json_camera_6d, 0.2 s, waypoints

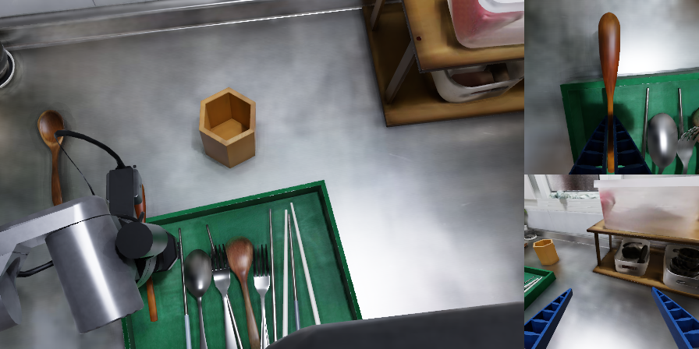R 422 53 654, -47 -73 50, 88 -46 16, 101. L -171 120 809, -3 10 99, 99 -15 5, 6. Camera 841, 0 -32 -95
{"right": {"position": [0.422, 0.053, 0.654], "rotation": [-0.115, -0.514, -0.850, 0.876, -0.456, 0.158], "gripper": 0.101}, "left": {"position": [-0.171, 0.120, 0.809], "rotation": [-0.153, -0.984, 0.096, 0.988, -0.149, 0.046], "gripper": 0.006}}

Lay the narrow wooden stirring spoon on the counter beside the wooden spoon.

{"right": {"position": [0.422, 0.053, 0.654], "rotation": [-0.115, -0.514, -0.850, 0.876, -0.456, 0.158], "gripper": 0.101}, "left": {"position": [-0.170, 0.120, 0.809], "rotation": [-0.153, -0.984, 0.093, 0.988, -0.149, 0.046], "gripper": 0.000}}
